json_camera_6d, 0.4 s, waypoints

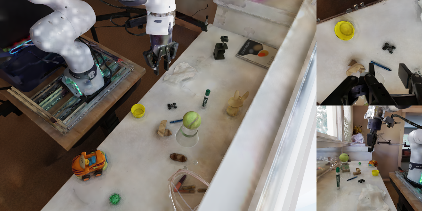R 11 -134 752, 1 72 69, 80 -42 43, 44. Camera 745, 0 -57 -82
{"arm": {"position": [0.011, -0.134, 0.752], "rotation": [-0.601, -0.548, 0.582, 0.799, -0.424, 0.426], "gripper": 0.044}}

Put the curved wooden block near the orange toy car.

{"arm": {"position": [0.020, -0.045, 0.758], "rotation": [-0.142, -0.593, 0.793, 0.990, -0.084, 0.114], "gripper": 0.044}}
